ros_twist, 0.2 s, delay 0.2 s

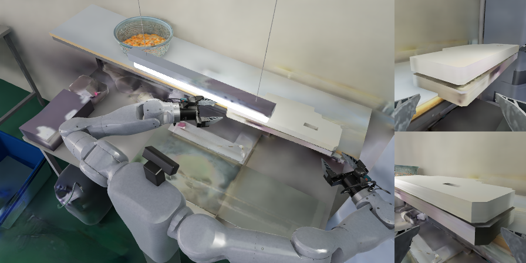R 538 -367 380, 54 84 -5, 84 -55 -3, 82. L 461 81 383, 74 -66 -9, -67 -75 -1, 82. Camera -257 -386 1325, 49 39 -78, 62 -78 0

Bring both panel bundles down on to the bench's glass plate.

right_twist: {linear: {x: -0.003, y: -0.004, z: -0.002}, angular: {x: 0.00, y: 0.00, z: 0.00}}
right_gripper: {position: 0.082}
left_twist: {linear: {x: 0.001, y: 0.003, z: 0.001}, angular: {x: 0.00, y: 0.00, z: 0.00}}
left_gripper: {position: 0.082}
